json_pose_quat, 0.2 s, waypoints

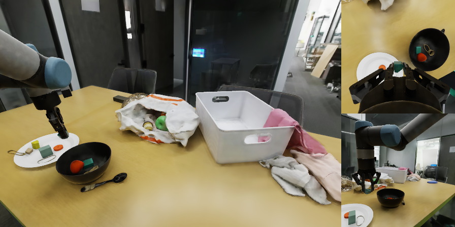R 458 249 116, 6 -12 -99, -59 -81 6, 27. Camera 115 -322 454, 83 34 -44, 37 -93 0
{"arm": {"position": [0.458, 0.249, 0.116], "rotation": [0.046, 0.949, -0.307, 0.047], "gripper": 0.027}}

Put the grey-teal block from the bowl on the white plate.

{"arm": {"position": [0.469, 0.349, 0.099], "rotation": [0.014, 0.936, -0.353, 0.009], "gripper": 0.000}}
